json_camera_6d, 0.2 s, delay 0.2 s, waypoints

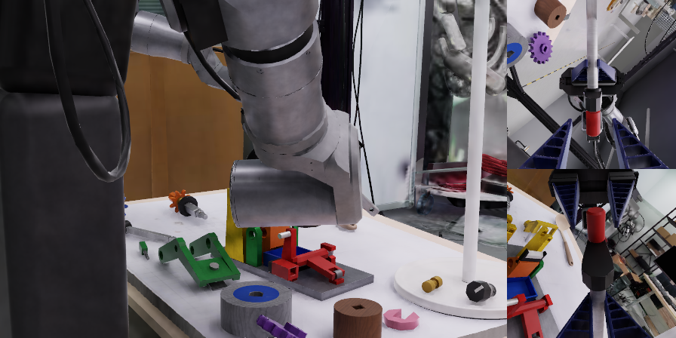R 96 -3 976, 12 -13 98, 69 -70 -18, 14. L 53 -57 1017, 24 49 -84, 70 -69 -20, 43. Camera 385, 0 -98 -21
{"right": {"position": [0.096, -0.003, 0.976], "rotation": [-0.709, -0.705, -0.001, 0.694, -0.698, -0.178], "gripper": 0.014}, "left": {"position": [0.053, -0.057, 1.017], "rotation": [0.673, 0.537, 0.508, 0.699, -0.686, -0.201], "gripper": 0.043}}

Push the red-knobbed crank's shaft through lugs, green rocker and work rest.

{"right": {"position": [0.097, -0.003, 0.976], "rotation": [-0.709, -0.705, -0.001, 0.694, -0.698, -0.177], "gripper": 0.000}, "left": {"position": [0.056, -0.051, 1.005], "rotation": [0.673, 0.537, 0.508, 0.699, -0.687, -0.198], "gripper": 0.042}}
